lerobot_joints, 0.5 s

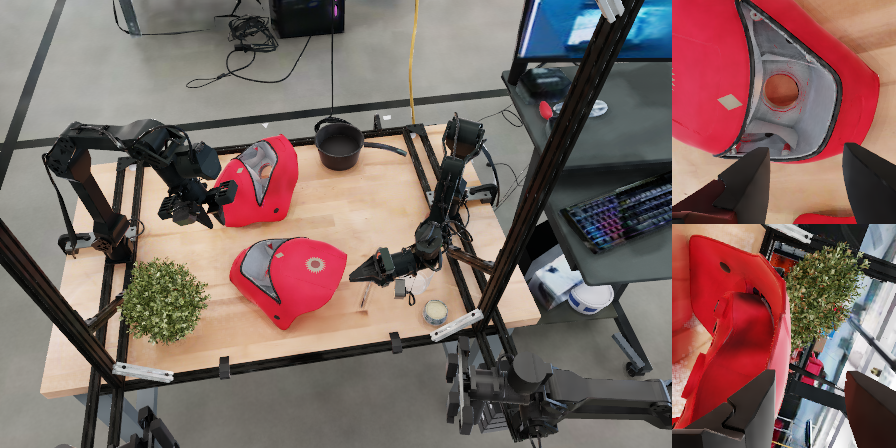R joints 58 102 31 62 52 -99, -250 -139 144, -10 99 -12, -32 8 94, 26. L joints -24 89 99 -77 0 78, -145 156 278, -16 -35 -92, 20 90 -38, 27. Camera -888 5 1172, 61 -10 -79, -16 -99 0
{"right_j1.pos": 58.5, "right_j2.pos": 102.1, "right_j3.pos": 30.7, "right_j4.pos": 61.5, "right_j5.pos": 51.5, "right_j6.pos": -99.5, "right_grip.pos": 33, "left_j1.pos": -24.4, "left_j2.pos": 88.8, "left_j3.pos": 99.4, "left_j4.pos": -77.4, "left_j5.pos": -0.5, "left_j6.pos": 78.3, "left_grip.pos": 33}

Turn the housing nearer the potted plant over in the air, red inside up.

{"right_j1.pos": 58.7, "right_j2.pos": 104.3, "right_j3.pos": 31.7, "right_j4.pos": 61.8, "right_j5.pos": 51.4, "right_j6.pos": -101.0, "right_grip.pos": 33, "left_j1.pos": -25.7, "left_j2.pos": 91.0, "left_j3.pos": 101.7, "left_j4.pos": -79.4, "left_j5.pos": -1.7, "left_j6.pos": 79.4, "left_grip.pos": 32}
